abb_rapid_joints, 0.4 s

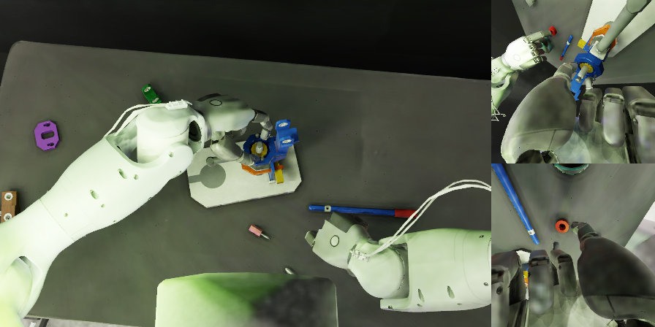R joints 120 -35 -76 124 -111 -10 -29, 302 -173 51, 16 -20 -97, -77 -64 1, 44, tips -54 -63 201, -52 -117 200, -29 -73 101, -9 -77 96, 10 -85 87. L joints 69 -35 15 85 -92 24 -5, 474 -21 156, -21 -44 -87, 94 -34 -5, 35, tips -47 74 197, -46 117 196, -23 80 98, -2 81 92, 15 86 84. Camera 175 2 1053, 28 0 -96, 0 -100 0
T_ROB_R: MoveAbsJ [119.9,-35.4,-75.6,124.2,-110.9,-10.2,-28.8], vmax, fine, tool0;
T_ROB_R: g_MoveTo 43.9;
T_ROB_R: Set_thumb [-54.4,-63.3,201.0];
T_ROB_R: Set_index [-51.6,-116.6,199.9];
T_ROB_R: Set_middle [-29.1,-73.5,100.6];
T_ROB_R: Set_ring [-9.0,-76.7,96.0];
T_ROB_R: Set_little [10.5,-84.7,87.1];
T_ROB_L: MoveAbsJ [68.9,-34.5,14.9,84.6,-91.9,24.0,-4.8], vmax, fine, tool0;
T_ROB_L: g_MoveTo 34.9;
T_ROB_L: Set_thumb [-46.7,74.2,196.6];
T_ROB_L: Set_index [-45.8,117.4,195.6];
T_ROB_L: Set_middle [-23.2,80.2,98.0];
T_ROB_L: Set_ring [-2.2,81.1,92.5];
T_ROB_L: Set_little [14.9,85.8,84.0];

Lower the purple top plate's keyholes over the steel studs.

T_ROB_R: g_MoveTo 45.9;
T_ROB_R: Set_thumb [-54.2,-64.1,200.9];
T_ROB_R: Set_middle [-29.1,-73.3,100.8];
T_ROB_R: Set_ring [-9.0,-76.8,96.0];
T_ROB_L: MoveAbsJ [69.3,-35.0,15.2,85.0,-91.5,24.6,-4.8], vmax, fine, tool0;
T_ROB_L: g_MoveTo 39.0;
T_ROB_L: Set_middle [-23.2,80.1,98.1];
